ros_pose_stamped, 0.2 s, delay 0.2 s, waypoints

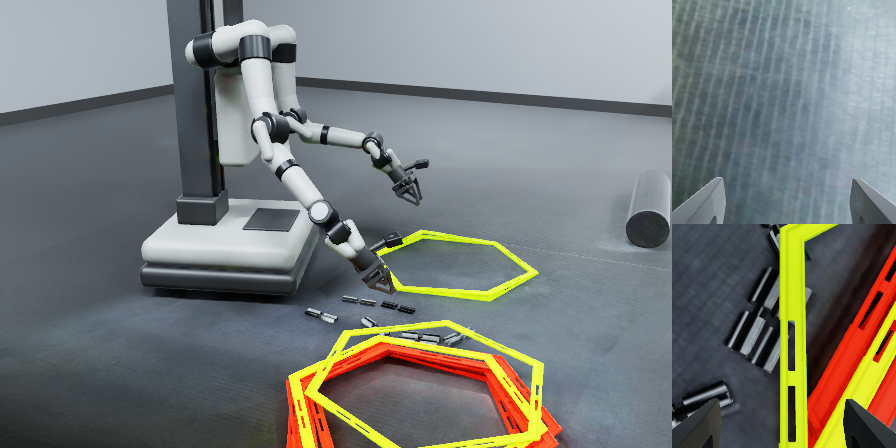R 524 -435 182, 61 21 -77, 33 -94 0, 53. L 593 143 230, 64 -9 -76, -14 -99 -1, 52. Base. Camera 584 -1937 897, -12 93 -34, 99 13 0
right_pose: {position: {x: 0.5235, y: -0.4354, z: 0.1817}, orientation: {x: -0.927, y: -0.159, z: -0.336, w: 0.055}}
right_gripper: {position: 0.0527}
left_pose: {position: {x: 0.5925, y: 0.1429, z: 0.2302}, orientation: {x: 0.937, y: -0.069, z: 0.343, w: 0.021}}
left_gripper: {position: 0.0522}
base: {forward: 0.0000, left: 0.0000, turn_left: 0.000}

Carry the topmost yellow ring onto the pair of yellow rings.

right_pose: {position: {x: 0.5235, y: -0.4358, z: 0.1535}, orientation: {x: -0.927, y: -0.157, z: -0.337, w: 0.049}}
right_gripper: {position: 0.0545}
left_pose: {position: {x: 0.5940, y: 0.1429, z: 0.2055}, orientation: {x: 0.937, y: -0.069, z: 0.343, w: 0.021}}
left_gripper: {position: 0.0544}
base: {forward: -0.0003, left: 0.0000, turn_left: 0.001}
